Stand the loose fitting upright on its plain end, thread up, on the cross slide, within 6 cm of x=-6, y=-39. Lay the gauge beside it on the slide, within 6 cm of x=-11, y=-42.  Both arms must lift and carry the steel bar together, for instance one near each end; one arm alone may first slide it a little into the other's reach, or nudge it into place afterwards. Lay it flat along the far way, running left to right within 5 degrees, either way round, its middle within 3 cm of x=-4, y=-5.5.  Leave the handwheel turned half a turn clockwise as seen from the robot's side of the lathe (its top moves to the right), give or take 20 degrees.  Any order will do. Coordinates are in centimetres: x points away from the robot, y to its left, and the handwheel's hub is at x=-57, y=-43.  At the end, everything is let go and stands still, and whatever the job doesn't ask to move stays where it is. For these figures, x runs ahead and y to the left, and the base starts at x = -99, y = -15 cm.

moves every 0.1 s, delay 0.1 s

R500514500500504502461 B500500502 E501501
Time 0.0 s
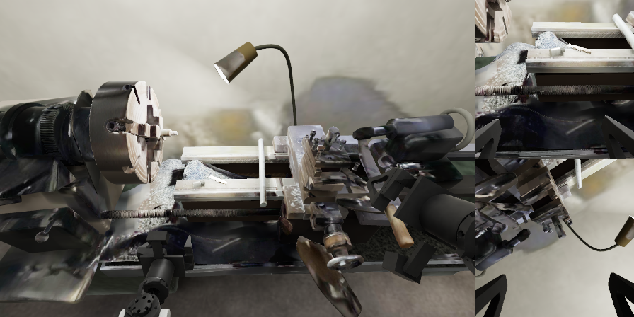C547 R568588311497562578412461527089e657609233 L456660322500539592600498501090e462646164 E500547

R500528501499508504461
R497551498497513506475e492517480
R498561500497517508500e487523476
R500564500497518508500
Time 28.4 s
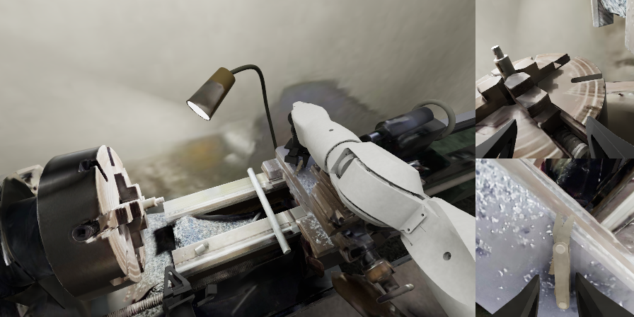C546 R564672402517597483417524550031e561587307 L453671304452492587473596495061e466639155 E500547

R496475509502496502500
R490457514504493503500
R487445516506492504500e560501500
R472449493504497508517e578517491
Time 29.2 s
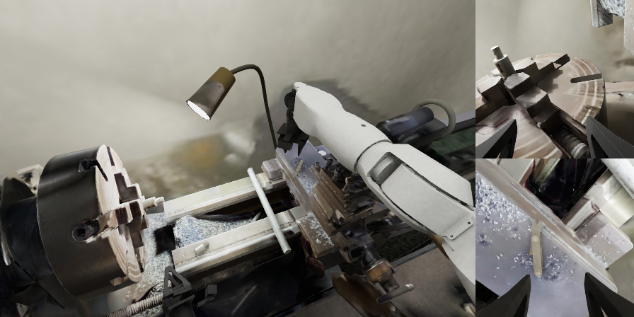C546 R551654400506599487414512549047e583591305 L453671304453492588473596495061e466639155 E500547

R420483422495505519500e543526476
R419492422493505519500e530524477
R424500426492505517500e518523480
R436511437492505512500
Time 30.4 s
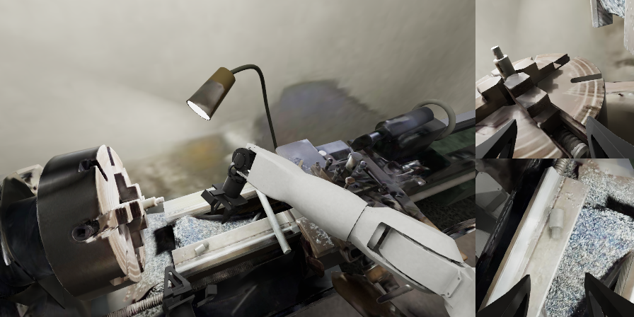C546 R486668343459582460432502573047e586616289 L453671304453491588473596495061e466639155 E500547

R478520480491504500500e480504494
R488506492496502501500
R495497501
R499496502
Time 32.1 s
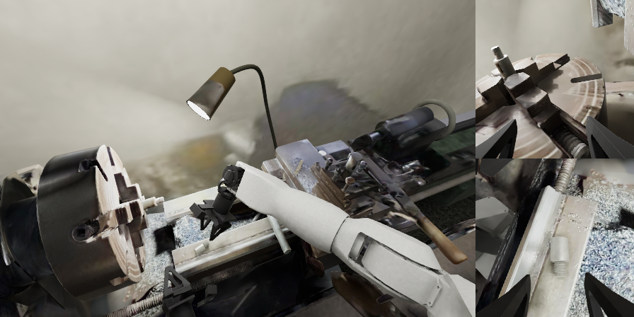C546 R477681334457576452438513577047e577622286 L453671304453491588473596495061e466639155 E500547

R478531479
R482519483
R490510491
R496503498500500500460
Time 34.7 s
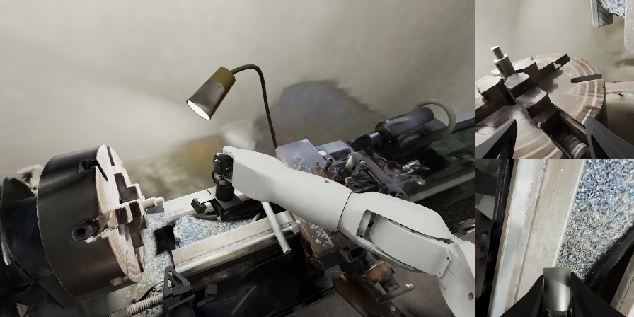C546 R491674348492597477442515580014e582607297 L453671304453491588473596495061e466639155 E500547

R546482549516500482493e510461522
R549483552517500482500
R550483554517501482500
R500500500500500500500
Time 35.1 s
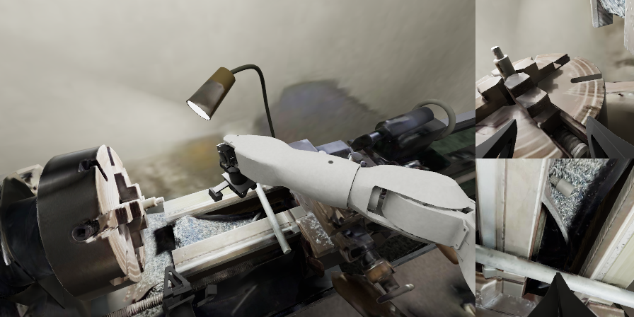C546 R510668366519598499444512582000e585595303 L453671304453491588473596495061e466639155 E500547

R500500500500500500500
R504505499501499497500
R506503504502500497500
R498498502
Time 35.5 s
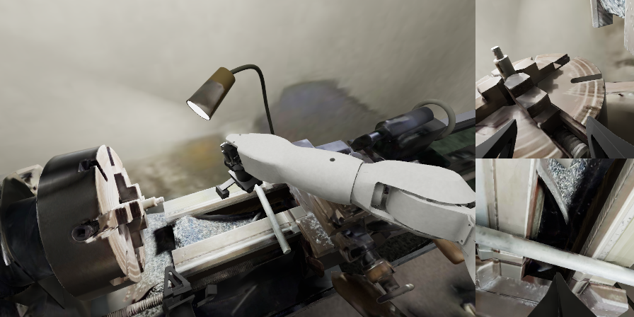C546 R514668369523597502445512583000e586593304 L453671304453491588473596495061e466639155 E500547

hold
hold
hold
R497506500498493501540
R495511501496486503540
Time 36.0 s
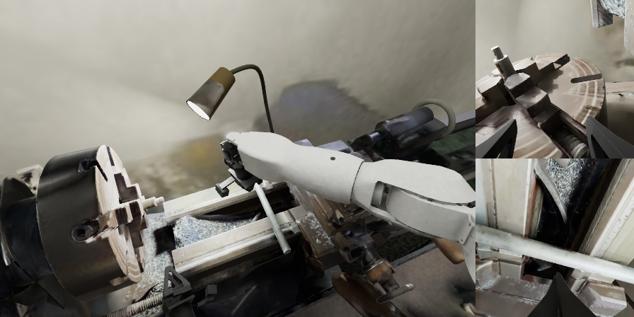C546 R513668369523597502444511582005e586593304 L453671304453491588473596495061e466639155 E500547

R492518501493478505535
R488523499491473506515
R487526498491471506500
R486526498491470506500
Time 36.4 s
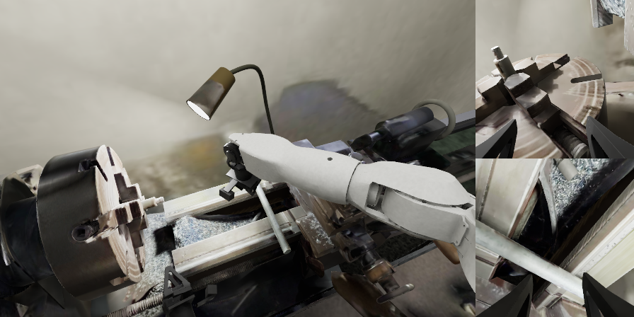C546 R511672371516599500423512563043e584594304 L453671304453491588473596495061e466639155 E500547

R486525499491471506500
R486525499491471506500e477515494
R487523499492473506500e475515493
R487525495492476506500
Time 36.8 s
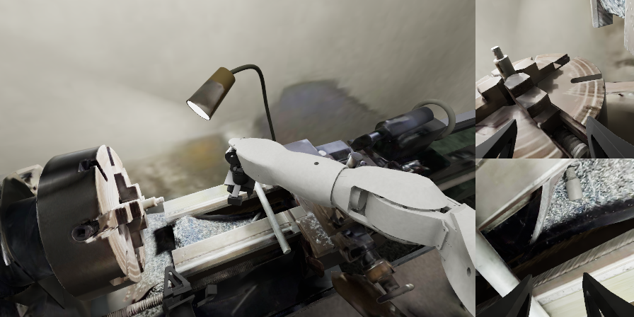C546 R506682372508599492402509518044e576597303 L453671304453491588473596495061e466639155 E500547

R491519496494482504500
R493512499495487502500
R495506499497493501500
R496503499
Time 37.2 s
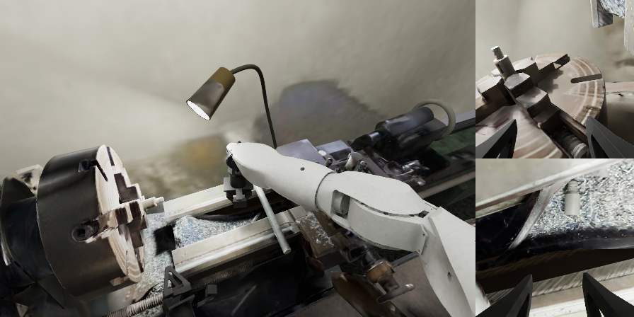C546 R504689371505599485400505493044e569599302 L453671304453491588473596495061e466639155 E500547

R497501499
hold
R499501499
R499501499
R499501499
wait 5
Re503503501 Le501503499
Re505505501 Le500506498
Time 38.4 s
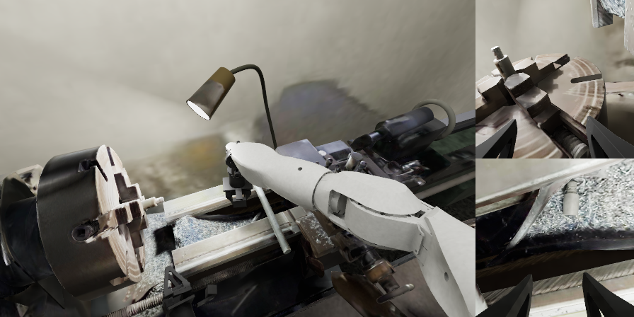C546 R503689371505599485400504492044e568600302 L453671304453491588473596495061e466639155 E500547

Re506506502 Le499508498
Re507507502 L500502500e499510498
R502500502e507506503 L500503500e499509498
R503500504e507506503 L500503499e499509498
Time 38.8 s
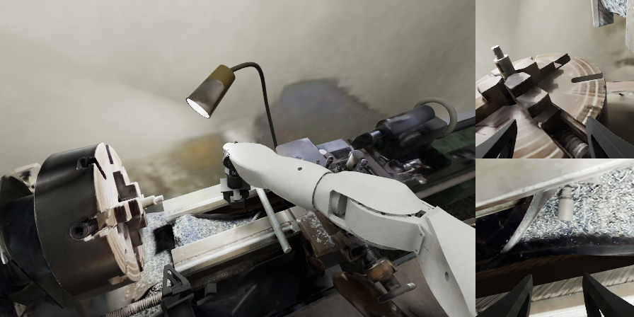C547 R496690372505599484400504493044e561602303 L446671308454492589473596495061e456641157 E500547

R504500503e507506503 L500503499e499509498
R503500503e507506503 L500503500e498510498
R503500502e507506503 L499503500e498510498
R503500503e507506503 Le498510498
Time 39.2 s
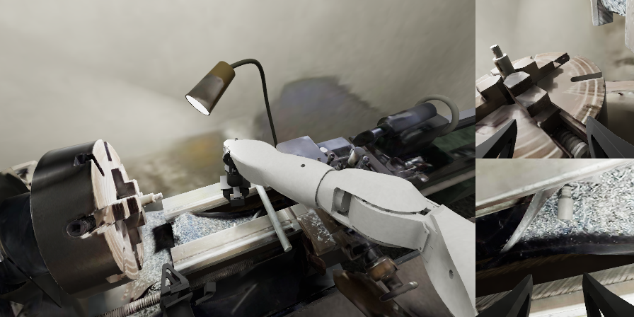C547 R497685374505599485400504491044e566598307 L449666308452492587473596494061e462639157 E500547

R504500503e507506503 L500502499e499509498
R504500503e507506503 L501503500e498510498
R504500503e507506502 L501503500e498510498
R503500503e507506502 L501502500e498510498
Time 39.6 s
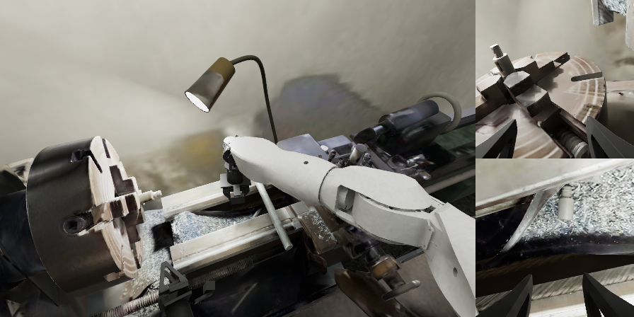C546 R499681372505599484400504493044e568596304 L449662307454491588473596495061e459637156 E500547

R503500503e506506503 L500503499e499510498
R503500503e507506503 L501503500e499510498
R504501502e507506502 L500503500e499510498
R504500503e507506502 L501502500e499510498
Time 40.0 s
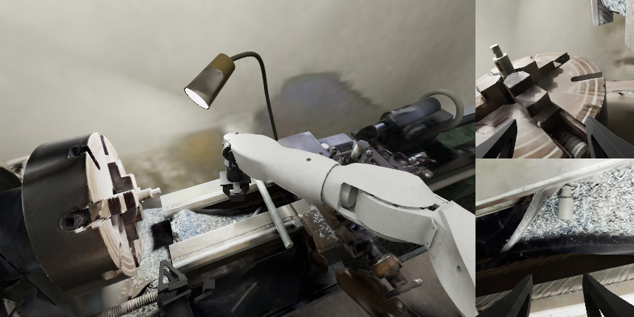C547 R500679372505599485400504491044e572596307 L452660306452491587473596494061e465638155 E500547

R504500503e507506502 L500502500e498510498
R503500503e506506502 L501502500e498510498
R503500502e506505503 L501503500e499510498
R503500502e506506503 L501503499e499510498
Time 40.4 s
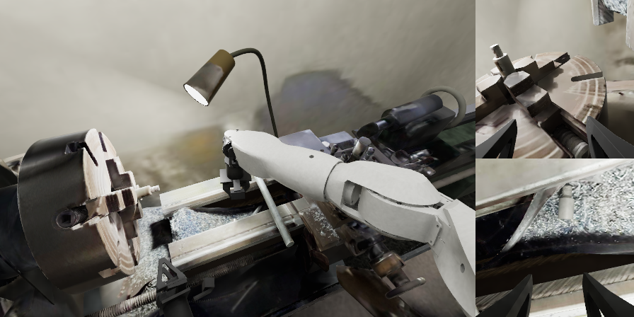C546 R501677372505599485400504491044e573597307 L452658307452491587473596495061e464639154 E500547

R504500503e506506502 L500503499e499510498
R504500503e506506502 L500502500e499511498
R503500503e506505503 L501503500e499511499
R503500503e506506502 L501502500e499511499
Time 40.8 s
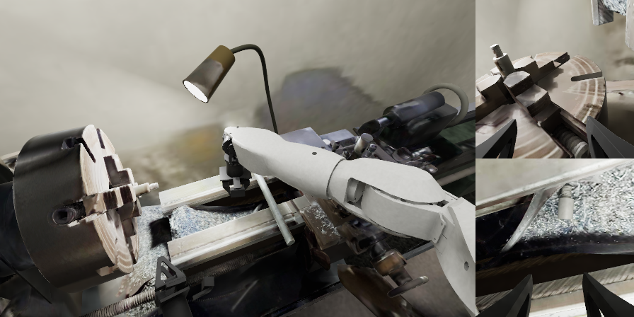C546 R499674372505599485400504491044e573595307 L451655306452492587473596494061e463638152 E500547

R503500502e505506502 L501503500e499510499
R503501503e505505502 L500502500e499509499
R504500503e504503502 L500503500e499507500
R503500502e505502502 L500502500e499506500
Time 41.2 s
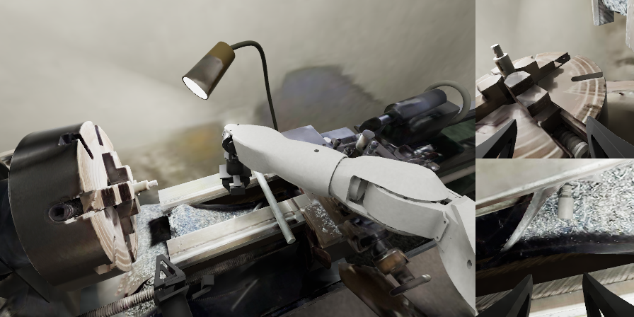C547 R501671370505599485400504491044e575594306 L452653304452491587473596495061e464638151 E500547

R503499503e504502502 L501502500e500506500
R503499502e504502501 L501503500e500504500
R503499502e504502501 L501502500e500504500
R503500501e504502501 Le500505500
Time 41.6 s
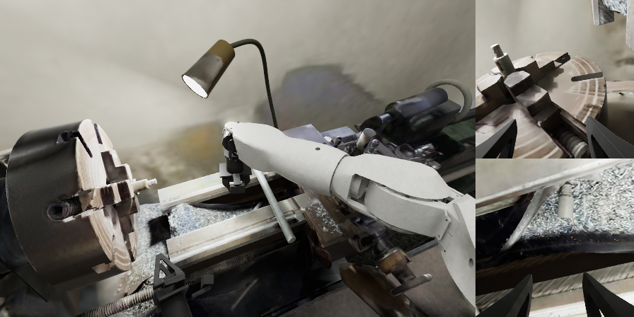C547 R501670370505599485400504491044e575593306 L452651304452491587473596495061e464638150 E500547

R503500501e504502501 Le500506499
R504501501e505503502 Le499507499
R504500503e504503501 L500502500e499507500
R504499503e504502501 L500503500e499505500
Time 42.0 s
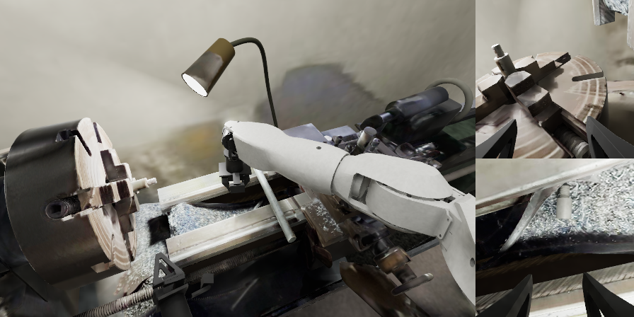C546 R502665370504599485400503492044e576589305 L453647305453491588473596495061e462634151 E500547

R504500502e504502501 L500502500e500505500
R503500502e504502501 Le500506500
R503500502e504502502 Le500506499
R503499503e504502502 L500502500e500506500
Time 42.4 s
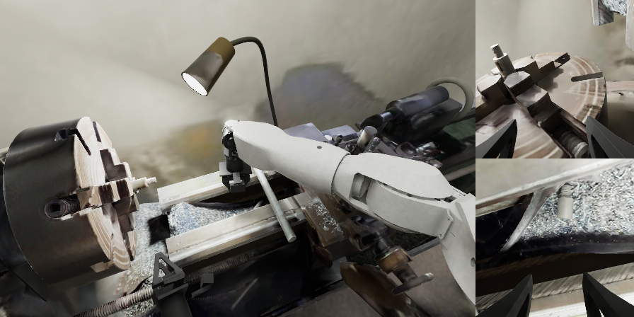C546 R502665370505599485400503492044e577589305 L453646305453492588473596495061e462634151 E500547

R504499503e504502501 L501503500e500504500
R504499502e504502501 L501502500e500504500
R503500501e504502501 L500502500e500505499
R503500501e504502502 Le500506499
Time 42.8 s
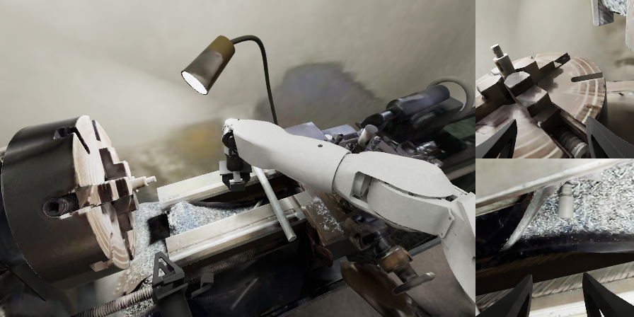C546 R502664371505599485400504492044e577589306 L453645305453491588473596495061e462634151 E500547

R503500501e504502502 Le500506499
R503500502e503502501 L501502500e500505500
R504499503e503500500 L501503500e500502500
R504499503e502500500 L500502499e500501500
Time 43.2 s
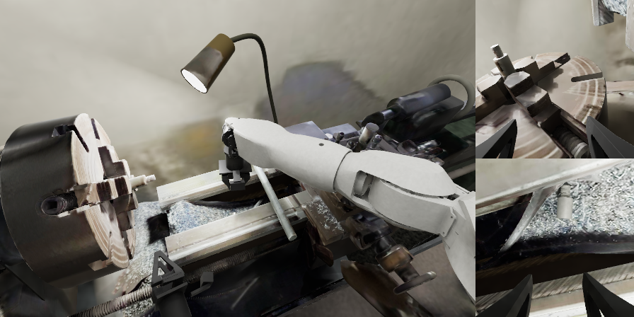C546 R499662377505599485400503491044e576587314 L451643311452491587473596495061e464633156 E500547

R503499503e502500500 Le500501500
R503499502
R503499502
R503499502
R503499502
R503499502
R503499502
R503500502
R502500501
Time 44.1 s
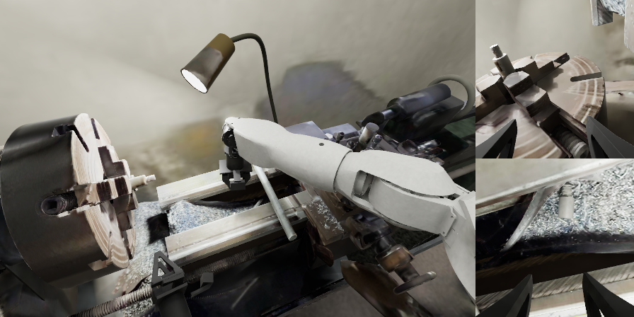C546 R500661377505599485401504491044e576587314 L451643310452492587473596494061e464633156 E500547

hold
hold
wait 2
R498506494498499499500
R495511489496498499500
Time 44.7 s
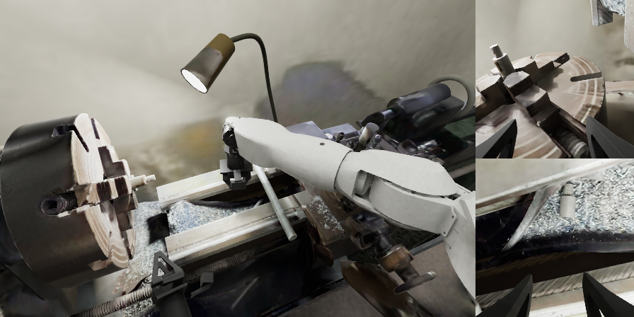C546 R500661377506599485401504491044e576587314 L451643310452492587473596494061e464633156 E500547

R490519481494497498500
R488526475492496497500e483508498
R488529475494497498500e485509497
R491526484497498500500
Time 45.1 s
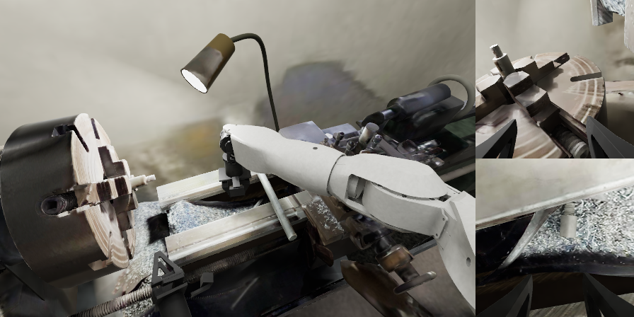C546 R499668371510597477401507488044e573588313 L451643310452492587473596494061e464633156 E500547

R496519492
R501517495
R501511498
R500506498
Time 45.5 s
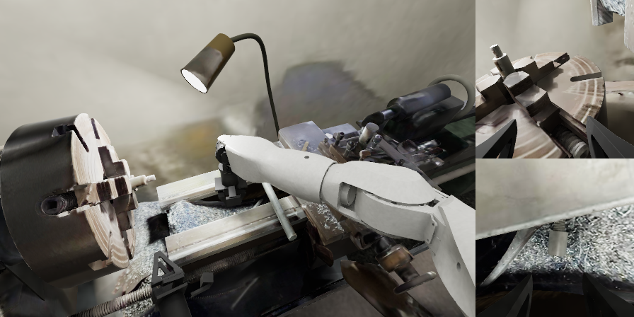C546 R497674368510597476401507486044e571591312 L451643310452492587473596494061e464633156 E500547

R499504498
R499503498
R499503499
R499503499
R498503498
R498503498
R498503498
R498503498
R499503499
R499503499
R499502499
R500502499
R500502499
R500502499
R499502500
R499502500
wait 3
R502506496499501501493
R504510491498502503493
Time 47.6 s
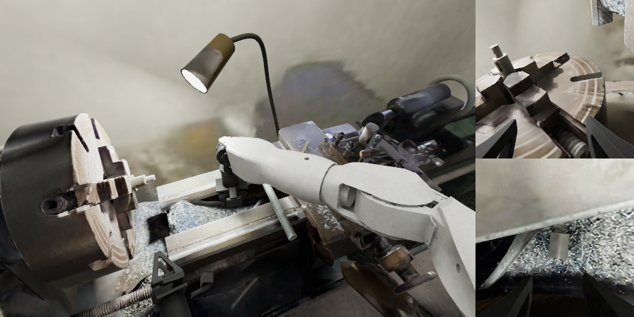C546 R497675367509597476401506486044e571592312 L451643310452492587473596494061e464633156 E500547

R504514490497502503500
R506517492498502502500
R503517495
R501516496
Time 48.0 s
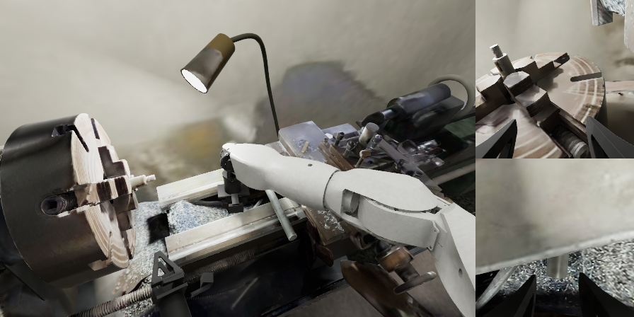C546 R498680364505596473401502488037e573595310 L451643310452492587473596494061e464633156 E500547

R500515498
R500513499e495512494
R499508498e496511495
R497509496
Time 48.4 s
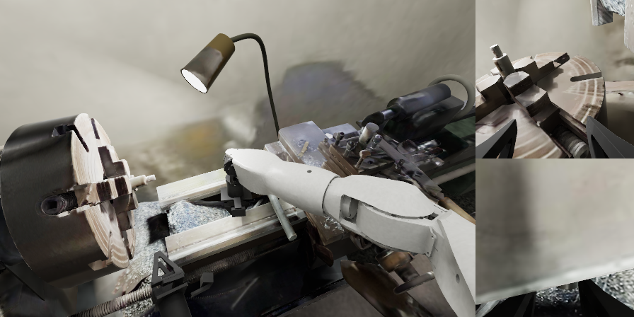C546 R500685364505596473401502490037e572598309 L451643310452492587473596494061e464633156 E500547

R498509499
R498506500
R497506499
R498507499
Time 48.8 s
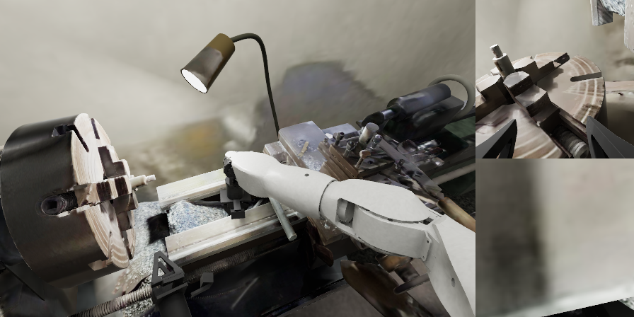C546 R499687364505596473401502489037e571600308 L451643310452492587473596494061e464633156 E500547

R499506499
R498506498
R498506499
R498504499
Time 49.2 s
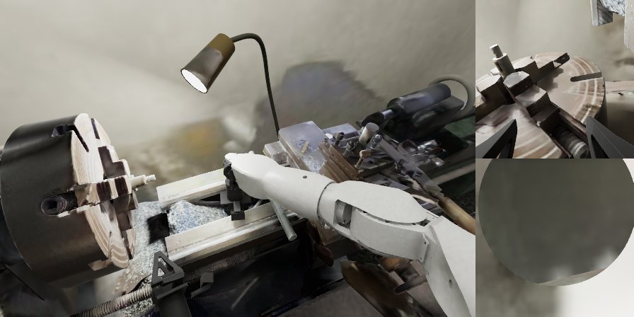C546 R499690364505596473401502489037e570600307 L451643310452492587473596494061e464633156 E500547

R498502499
hold
hold
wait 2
R499501500500500500463
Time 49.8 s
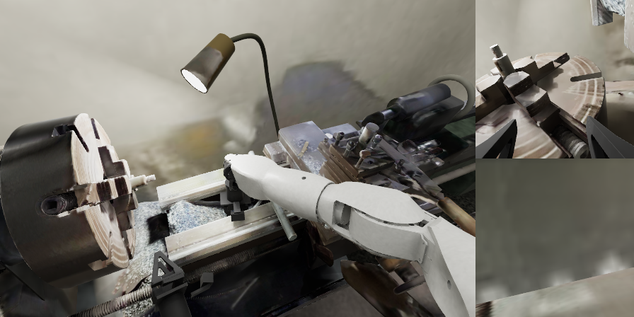C546 R499690364505596473401502489037e569601307 L451643310452492587473596494061e464633156 E500547

R499500500500500500463
R502501500500499499474
R504501501500500499476
R503501501500500499477
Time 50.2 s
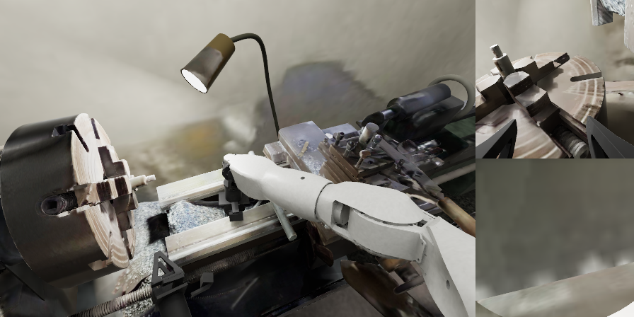C546 R498690363504596473401501490024e569601307 L451643310452492587473596494061e464633156 E500547

R504501501500500499477
R504501501
R504501501
R503501501
R504501501
R504501501
R503501501
R502501500
R503501501
R503501501
R503501501
R503501501
R503501501
R503501500
R502501500
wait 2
R501497500
R500493500
R501488502502500499490
R501485503
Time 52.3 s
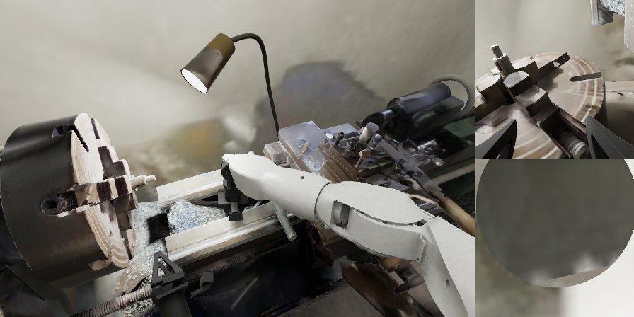C546 R497689363505596473401502489024e569600307 L451643310452492587473596494061e464633156 E500547

R501484505504501500490
R500483507505501501490
R497483508505501502490
R495483510505501502490
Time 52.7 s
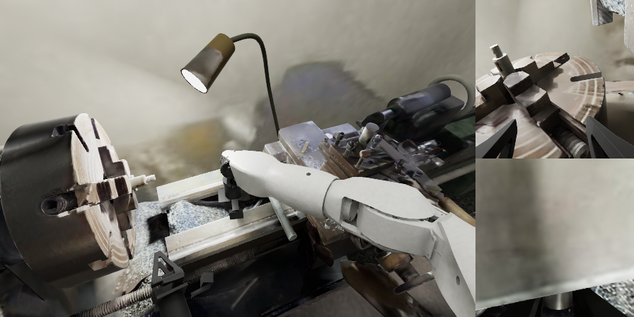C546 R499684364507597477401504489024e573598308 L451643310452492587473596494061e464633156 E500547

R494485509505501502490
R494486506504501503490
R495491504502501502490
R497496503
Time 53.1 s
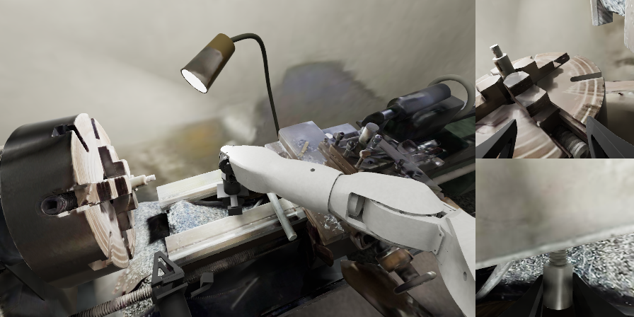C546 R497679366506598483401504489024e575596310 L451643310452492587473596494061e464633156 E500547

R497498502
R498499502
R497499502
R497498502
R497498501
R497498501
R497498502
R497499502
R497499502
R497498501
R497498501
R497491501e501493501 L500493500e501494501
R497485502e500486501 L500487500e501487501
R497478502e500480501 L500481500e501481501
R496475502e500477501 L500478500e501479501
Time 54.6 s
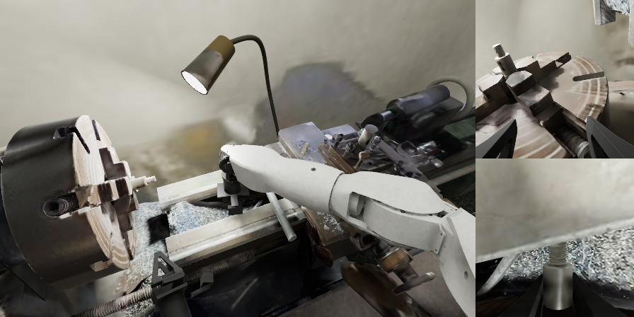C546 R500679360506598483400504491024e577596302 L453643305453491588473596495061e462633150 E500547

R496475501e501476501 L500477500e501478501
R497474502e501476501 L500478501e501478501
R497474502e501476500 L500478501e500478501
R496475501e500477500 L501478501e500478501
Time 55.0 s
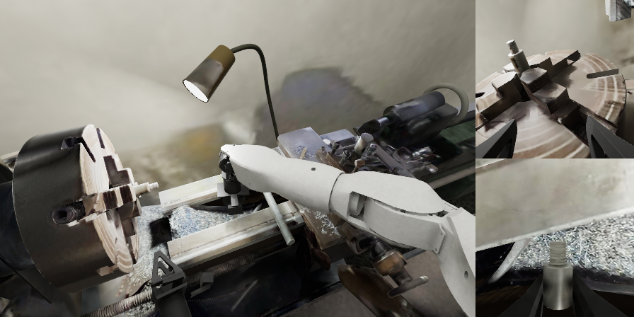C547 R497682360506598483401505490024e574599303 L450646304452491587473596495061e462636150 E500547

R496475501e500477500 L500478500e500478501
R497475501e500477500 L500478500e500478501
R497476501e501477500 L500478501e501478501
R497476501e500477500 L500478500e501478501
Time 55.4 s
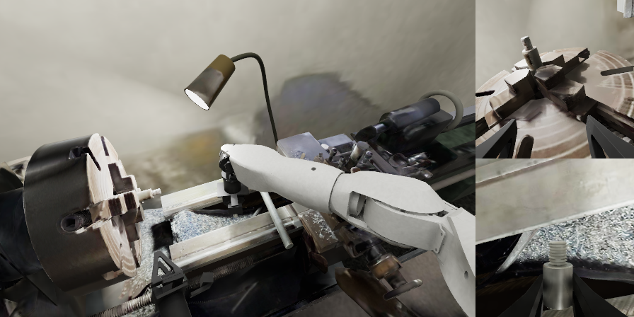C547 R499681362506598483401504490024e576598305 L452645306452491587473596495061e464635152 E500547

R497476501e501477500 L500478500e500478501
R497476500e501477500 L500478501e500478501
R496481500e501482500 L500484501e500483501
R497488501e500489500 L500491500e501490501
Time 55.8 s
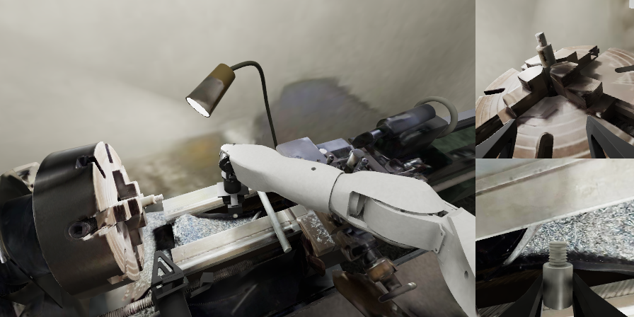C547 R494683362506598483400504492024e570601303 L446648307454491589473596495061e454638153 E500547

R497494501e500495500 L500497500e500496501
R497497500e500497500 Le500497501
R497497500e500498500 Le500498501
R496497500e500498500 Le500498501
R497497500
R497497500
R496496501
R497496501
R497497501
R497497501
R497496501
R496496500
R497497501
R497496501
R496496501
R497497501
R497497501
R501500492497507503490
R506504484494513504490
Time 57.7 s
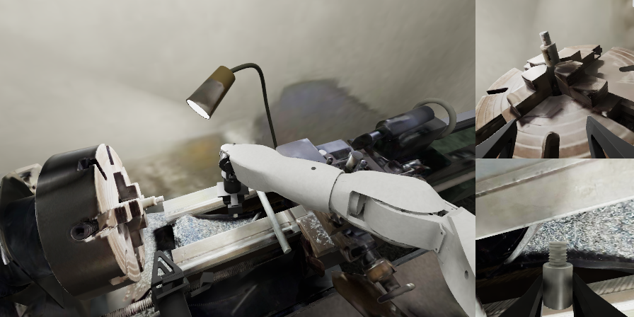C547 R499681360505598483400504492024e578599302 L453646304452491587473596495061e464636150 E500547

R516510473489521505490
R524517465486527504490
R523521469488524504490
R518522476491518503490
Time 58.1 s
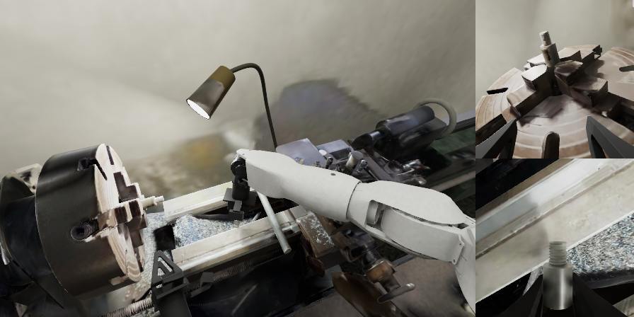C547 R504685349493595469402500521024e587603298 L453646304452491587473596495061e464636150 E500547

R507516487496510502490
R496510495499503503490
R490503500500500503490
R491502501
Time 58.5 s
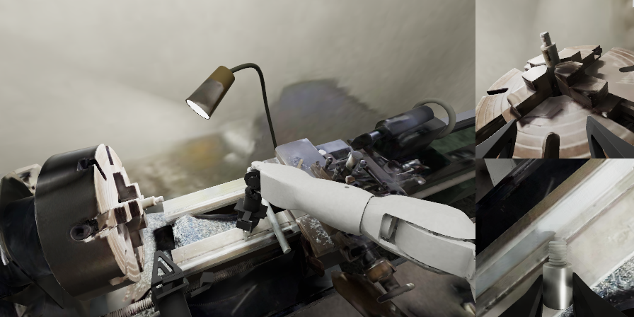C547 R510692344489593464405501532024e593608294 L453646304452491587473596495061e464636150 E500547

R494501501
R495499501
R495498500
R495498500
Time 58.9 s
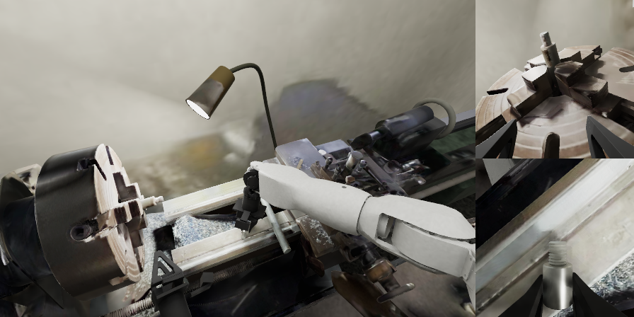C547 R509693345488592464405500532024e592608294 L453646304452491587473596495061e464636150 E500547

R496498500
R496499500
R496499501
R496499501
R496498500
R497498500
R497499500
R497499500
R497499500
R497498500
R497498500
R498499500
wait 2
R498499500
R498499500
R498499500
hold
